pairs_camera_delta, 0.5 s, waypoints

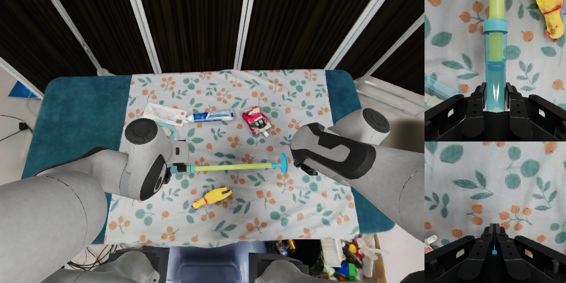R 304 75 800, -18 38 91, 3 93 -38, 1. L -154 98 794, -1 37 93, 5 93 -37, 26. Camera 869, 1 -37 -93

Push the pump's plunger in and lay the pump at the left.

R: position x=-75 y=+8 z=+6 rotation rx=+0.3 ry=-0.7 rz=-1.0 grip=-1 | L: position x=+0 y=+0 z=+0 rotation rx=+0.0 ry=-0.1 rz=-0.2 grip=-26
